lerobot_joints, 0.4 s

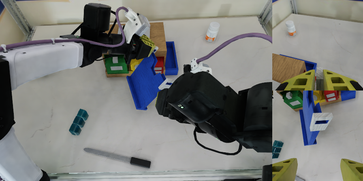R joints 67 67 57 -43 28 65, 192 -61 202, 64 30 -71, 2 -93 -38, 52. L joints -25 105 71 5 46 21, 393 -18 197, 23 -91 -35, -97 -26 3, 8. Camera -41 14 619, 54 4 -84, -1 -100 -5
{"right_j1.pos": 66.9, "right_j2.pos": 66.6, "right_j3.pos": 56.7, "right_j4.pos": -43.5, "right_j5.pos": 28.1, "right_j6.pos": 64.6, "right_grip.pos": 56, "left_j1.pos": -25.2, "left_j2.pos": 104.8, "left_j3.pos": 71.2, "left_j4.pos": 4.7, "left_j5.pos": 46.5, "left_j6.pos": 21.1, "left_grip.pos": 9}

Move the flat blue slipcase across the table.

{"right_j1.pos": 65.0, "right_j2.pos": 67.0, "right_j3.pos": 55.8, "right_j4.pos": -38.9, "right_j5.pos": 25.5, "right_j6.pos": 63.8, "right_grip.pos": 57, "left_j1.pos": -25.1, "left_j2.pos": 108.4, "left_j3.pos": 64.5, "left_j4.pos": 24.5, "left_j5.pos": 57.2, "left_j6.pos": 14.6, "left_grip.pos": 0}
